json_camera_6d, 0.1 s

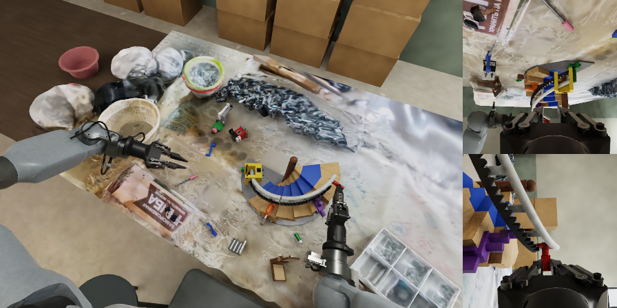R 322 103 827, 24 -82 52, 0 -53 -85, 15. L -156 33 901, 92 31 23, 15 -84 52, 25. Camera 949, 0 -53 -85
{"right": {"position": [0.322, 0.103, 0.827], "rotation": [-0.971, -0.205, 0.124, 0.004, -0.533, -0.846], "gripper": 0.015}, "left": {"position": [-0.156, 0.033, 0.901], "rotation": [-0.358, 0.445, 0.821, 0.149, -0.841, 0.520], "gripper": 0.025}}

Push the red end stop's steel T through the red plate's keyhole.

{"right": {"position": [0.319, 0.103, 0.827], "rotation": [-0.971, -0.202, 0.125, 0.003, -0.536, -0.844], "gripper": 0.000}, "left": {"position": [-0.156, 0.033, 0.901], "rotation": [-0.358, 0.444, 0.821, 0.149, -0.841, 0.520], "gripper": 0.025}}
